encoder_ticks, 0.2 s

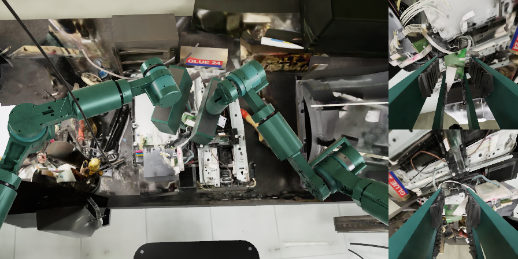R joints -48 103 75 -62 6 92 144, 469 -13 193, 13 19 -97, -95 31 -7, 29. L joints 5 92 15 -48 -101 65 -135, 482 30 206, 1 -20 -98, 95 -32 7, 43. Camera 33 14 1331, 34 -1 -94, -3 -100 0
1499,3218,2897,1347,2117,3092,3682,29,2104,3098,2214,1500,895,2782,514,43

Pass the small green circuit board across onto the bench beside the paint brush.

1499,3218,2897,1347,2117,3092,3682,26,2081,3078,2205,1462,895,2796,498,50
